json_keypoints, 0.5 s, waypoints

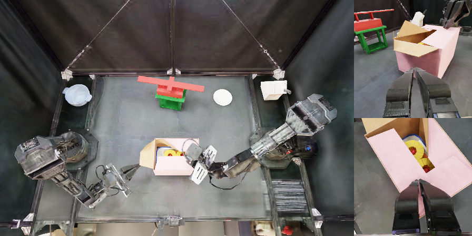R -89 -57 134, 35 58 -74, 85 -53 -1, 0. L -100 155 100, 60 -80 -6, -80 -60 -1, 0. Camera -308 4 1033, 42 -2 -91, -2 -100 1
{"right": {"points": [-130.8, -125.8, 222.3, -97.8, -51.3, 133.7, -80.8, -61.8, 133.4]}, "left": {"points": [-172.7, 250.3, 107.1, -108.4, 148.8, 99.8, -92.4, 160.9, 100.0]}}

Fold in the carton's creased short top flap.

{"right": {"points": [-127.8, -125.5, 220.1, -93.7, -52.8, 130.5, -76.8, -63.5, 130.4]}, "left": {"points": [-158.6, 231.2, 105.6, -94.0, 129.9, 98.2, -78.0, 142.0, 98.5]}}
